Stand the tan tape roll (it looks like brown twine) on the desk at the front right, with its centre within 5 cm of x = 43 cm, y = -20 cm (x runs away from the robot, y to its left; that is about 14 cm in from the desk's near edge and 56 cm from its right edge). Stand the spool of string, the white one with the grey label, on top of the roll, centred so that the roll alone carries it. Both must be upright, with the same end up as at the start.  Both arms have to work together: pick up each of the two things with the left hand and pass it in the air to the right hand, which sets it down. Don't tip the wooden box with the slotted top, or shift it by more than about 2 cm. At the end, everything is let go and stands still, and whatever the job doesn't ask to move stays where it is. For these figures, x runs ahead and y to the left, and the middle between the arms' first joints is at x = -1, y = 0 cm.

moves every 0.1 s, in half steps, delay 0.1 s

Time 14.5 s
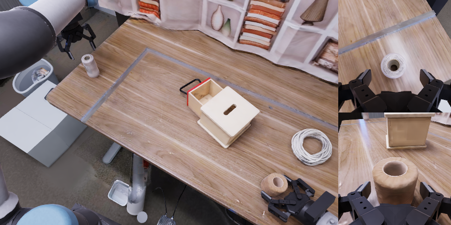C560 R582694297447542574581500558085 L412676418524591465419500442085

R547456437 L522544481503500501489
R557438425 L516528487503500501474
R562424417 L512516493502500499474
R555426426 L509504495500500500474
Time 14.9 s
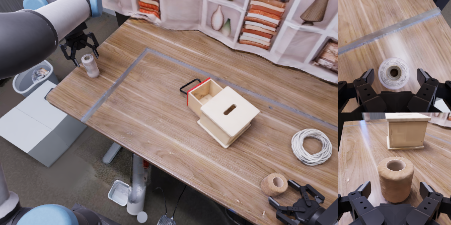C560 R588688289447542574581500558084 L414681416524591466419500442074

R545432438 L506498499500500500476
R531450457 L504494500500500500460
R520468475 L504494500500500500460
R513482486 L504494500502500499460
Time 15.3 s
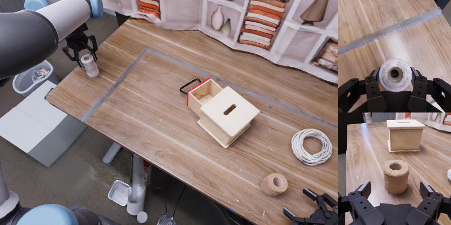C560 R592681282447542574581500558084 L414682416524591466419500442049

R508490493 L503494501502500499460
R507496496 L503496501502500499460
R506498499 L503496501500500500460
R504498500 L503496501500500500460
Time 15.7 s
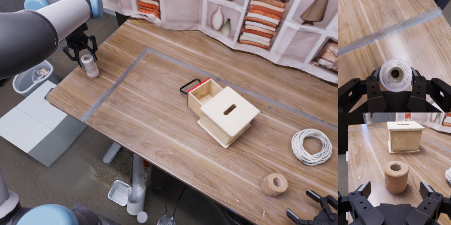C560 R593680282447542574581500558084 L414681416524591466419500442047

hold
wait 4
R500480500 L498480501
R498460501 L498460501
R476424514 L508418493
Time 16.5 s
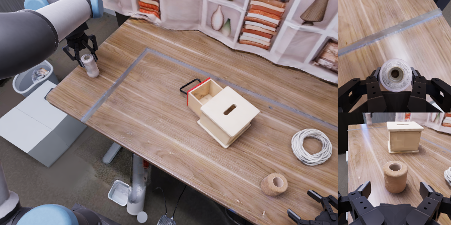C560 R593679282447542574581499558084 L415680416524591466419500442047

R451394527 L517382486
R408386549 L553374456
R373386569 L587376431
R343396583 L622404402
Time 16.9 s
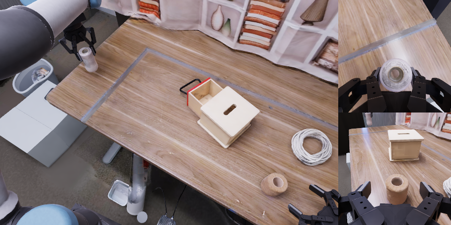C560 R587667285448542574581499558084 L418667413524591466419500442047

R324406591 L644432381
R313414595 L658454368
R309416597 L664468363
R313420595 L667474361
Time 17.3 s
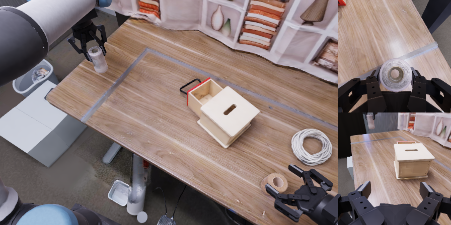C560 R567655297448543574582499558084 L436658399524591466419500442047

R315422592 L668478358
R343434576 L668478358
R367446561 L670480357
R407462538 L670480357
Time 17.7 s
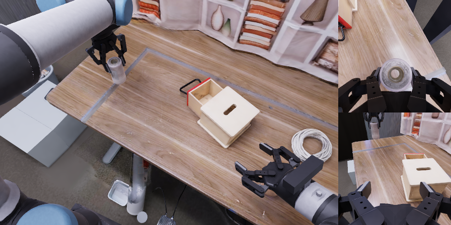C560 R547647308448543574582499558084 L457654383524591466419500442047

R439478523 L670480357
R465490511 L670480357
R480498505 L668480358
R489502501 L668480358
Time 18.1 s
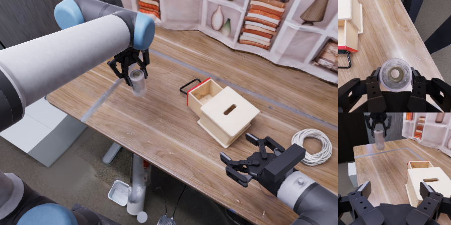C560 R541643311448542574581499558084 L477651366524591466419500442047

R493504499 L668480358
R495504498 L668480358
R497504499 L670480357
L670480357
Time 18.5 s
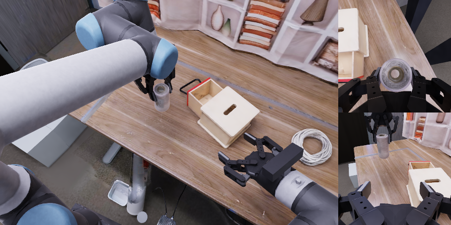C560 R540644311448542574581499558084 L498648349524591466419500442047

L670480357
L664480363
L657480367
L632484387
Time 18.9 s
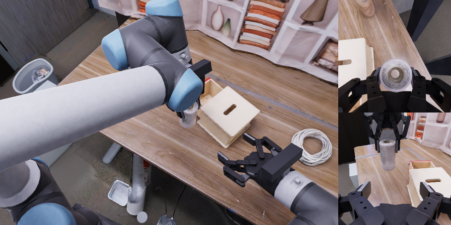C560 R540644311447542574581500558084 L519645333524591466419500442047

L609488407
L572494437
L545498461
L525500479
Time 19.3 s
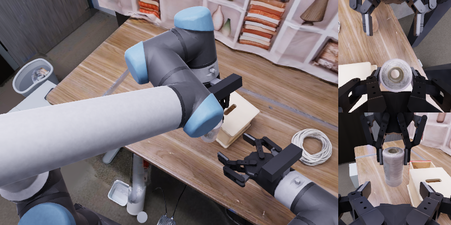C560 R540644311447542574581500558084 L531644322524591466419500442047

L513502490
L505504497
L501504502
L497504504
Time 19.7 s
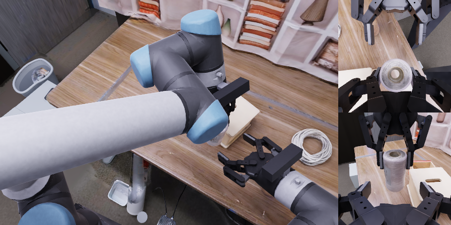C560 R540644311447542574581500558084 L533644321525591466419500442047

L496504505
L495502503
L495502503
L495500503
L497500502
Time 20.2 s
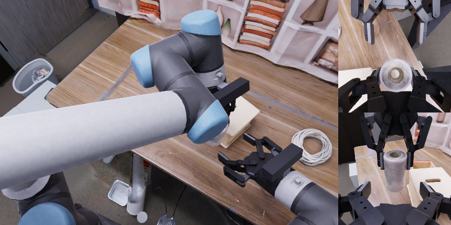C560 R540644311447542574581500558084 L533644321525591466419500442047

hold
hold
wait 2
R489508513
R479516528
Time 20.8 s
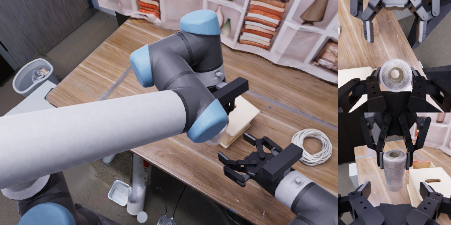C560 R540644311448542574581499558084 L532644321524591466419500442047

R462530551
R448542570
R447544569
R447540562
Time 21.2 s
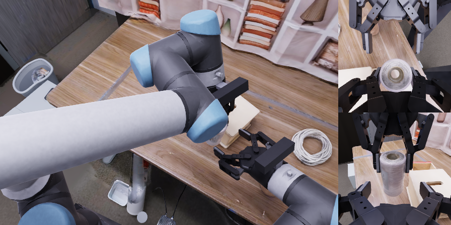C560 R536647317448542574581499558084 L532644321524591466419500442047

R456534552498500501489
R463528544498500501489
R474520531498500501474
R483514519498500501474
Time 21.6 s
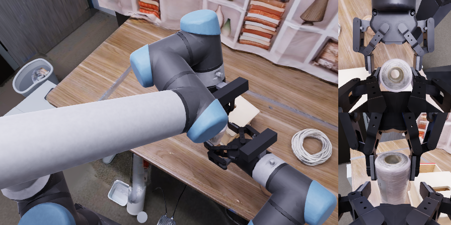C560 R531651324448542574582500558076 L532644321524591466419500442047

R490510510500500500473
R495506503500500500476
R497504499500500500460
R497502499500500500460
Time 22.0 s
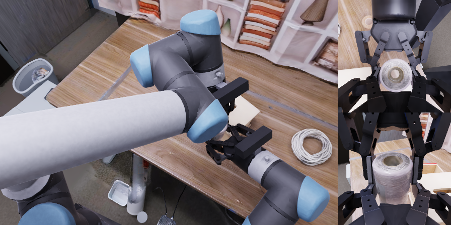C560 R530651325448542574582500558052 L532644321524591466419500442047

R498502497498500501460
R497502495500500500460
R497502495500500500460
R498502497500500500460
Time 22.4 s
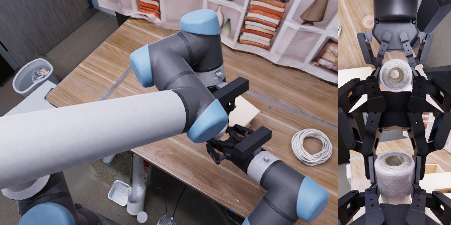C560 R530651325448542574582500558048 L532644321524591466419500442047

R498502497500500500460
R498502497
R498502497
R498502497
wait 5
L501500502502500499538
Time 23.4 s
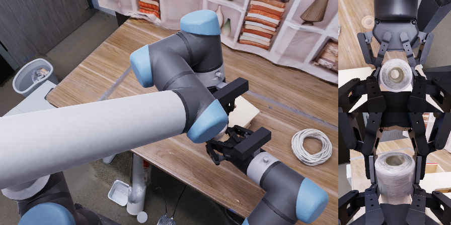C560 R530652324448542574582500558048 L532644321524591466419499442047

L501500502502500499538
L501500502502500499538
L499498503502500499538
R510500485 L493482508500500500532
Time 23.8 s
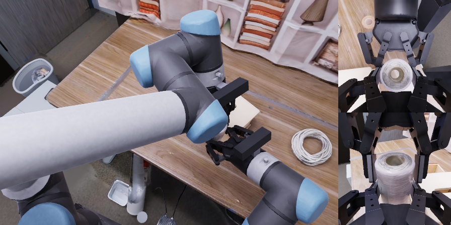C560 R530652324448542574582499558048 L532644321525591466419500442068

R521500472 L487464514500500500516
R556502448 L459442534487500493500
R585504430 L432422554475500484500
R623508420 L399426570459500472500
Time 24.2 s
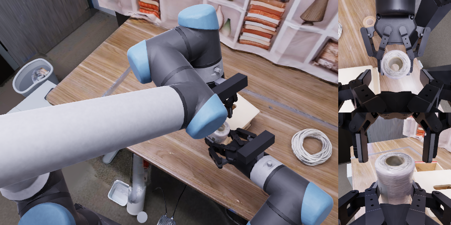C560 R534652320448543574581500558048 L530639324526590464419500442085

R647510415 L374436582447500463500
R667512414 L382452575449500462500
R680512413 L395468566454498466500
R691516411 L427480545467498475500
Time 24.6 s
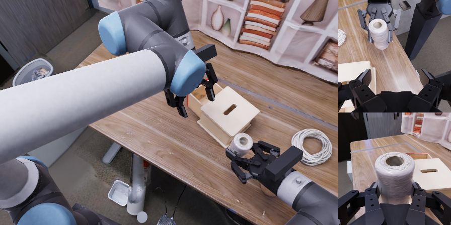C560 R550654311448543573581500558048 L516632333537577447418500443085

R697520410 L455488530478498485500
R679542418 L475494516488498491500
R655562429 L487498510494500497500
R611572449 L494500506
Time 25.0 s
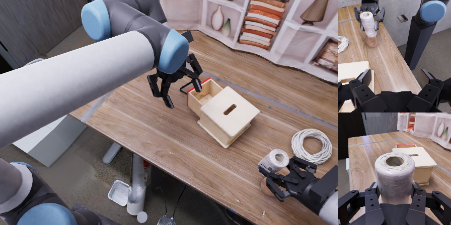C560 R573658301448543574582500558048 L510631336542570442418501442085

R574576468 L497500504
R544566480
R525554491
R513544495
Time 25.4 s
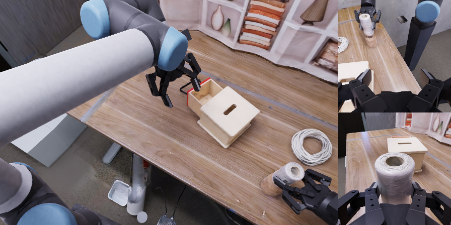C560 R581667297448542574581500558048 L510631336542569441418500442085

R508538498
R504526500
R502518499
R502510499
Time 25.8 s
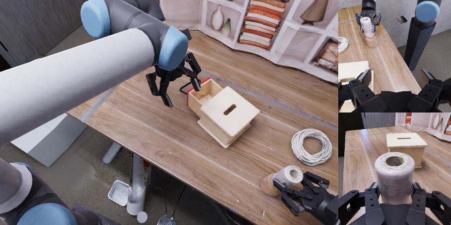C560 R582671297448542574581499558048 L510631336542569441418500442085

R502506499
R502504499
hold
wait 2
R500500500498500501537
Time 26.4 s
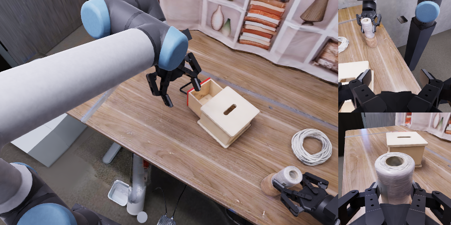C560 R582672296448542574581500558048 L510631337542569441418500442085

R500500500498500501537
R500500500500500500537
R501500502500500500537
R510492490500500500535
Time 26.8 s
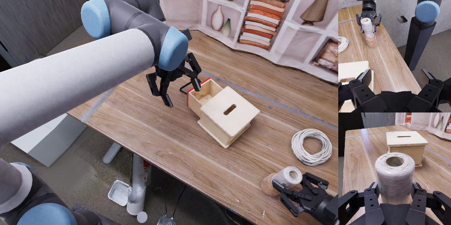C560 R582672296447542574582500558065 L510631336542569441418500442085

R519484476500500500519
R536464450500500500506
R553446427
R565428411
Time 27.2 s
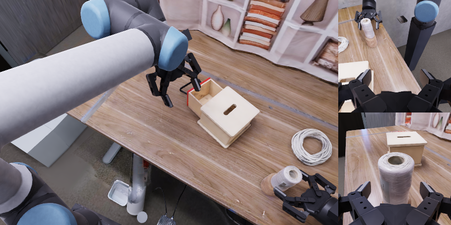C560 R584670293447542574582501558085 L510631336542569441418500442085

R570414404
R561416413
R551424428
R536446450
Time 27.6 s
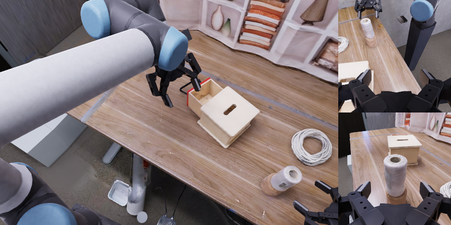C560 R592660282447542574582501558085 L510631336542569441418500442085

R522464469
R514480483
R507488492
R504492495
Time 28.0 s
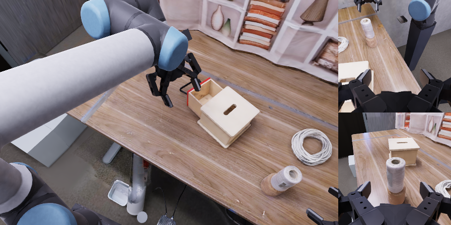C560 R595657278447542574582501558085 L510631336542569441418500442085

R503496498
R502496499
hold
hold
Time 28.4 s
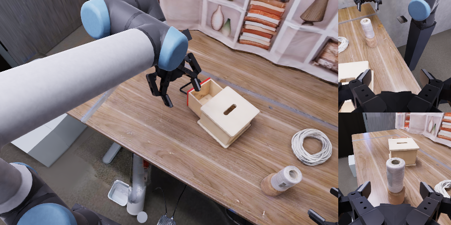C560 R595656278447542574582500558085 L510631336542569441418500442085

hold
hold
hold
hold
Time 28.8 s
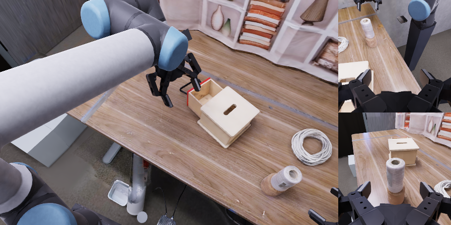C560 R595656278447542574582500558085 L510631336542569441418500442085

hold
hold
hold
hold
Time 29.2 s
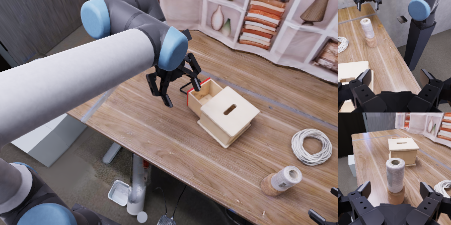C560 R595656278448542574582500558085 L510631336542569441418500442085

hold
hold
hold
hold
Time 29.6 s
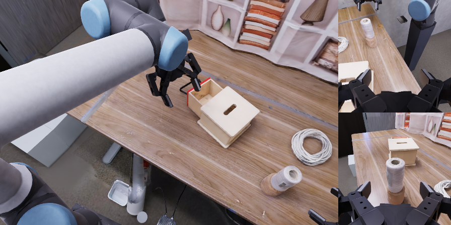C560 R595656278448543574582500558085 L510631336542569441418500442085

done
